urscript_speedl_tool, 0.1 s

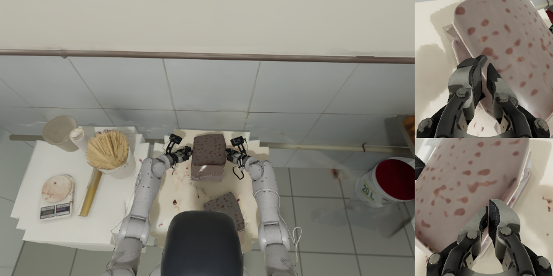R 87 1216 566, -64 48 60, 76 43 48, 0. L -103 1215 571, 68 48 55, 73 -43 -53, 0. Camera 1319, -1 88 48, 100 1 0

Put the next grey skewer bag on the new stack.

speedl(in_tool([-0.009, 0.045, -0.022, 0.00, 0.00, 0.00]), a=5) # right
rq_move(255) # right
speedl(in_tool([-0.009, -0.045, -0.023, 0.00, 0.00, 0.00]), a=5) # left
rq_move(255) # left
